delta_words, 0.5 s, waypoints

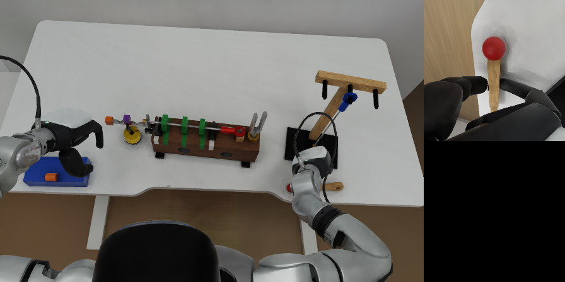R 315 851 301, 42 88 -23, -3 27 96, 14, tips -11 97 188, -10 126 190, -17 98 120, -37 101 116, -58 102 120. L -234 724 324, 19 98 -6, 25 1 97, 46, tips -6 73 201, -4 134 205, 5 92 125, 26 97 121, 46 100 126. Camera 868, 5 89 45, 100 -5 0

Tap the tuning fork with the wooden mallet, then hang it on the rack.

R left 2 up 2 away 6 tipaway 4 open 16t500496502i499505503 L right 0 cw 1 open 3t500501500i500499500l500500500
